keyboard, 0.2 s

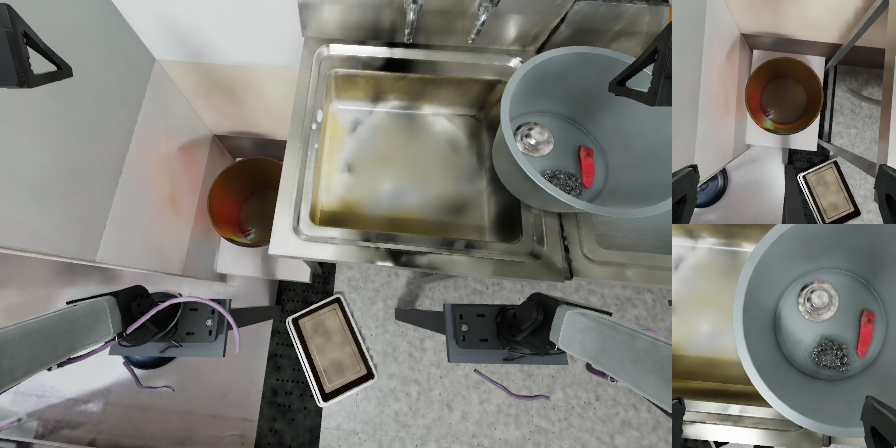R 351 250 224, 0 89 47, 100 0 -1, 90. L -357 249 249, 2 88 48, 100 -2 1, 90. Camera 712, -1 96 27, 100 1 0

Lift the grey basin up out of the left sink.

R> d6 f4 s1 k1 e2 j1
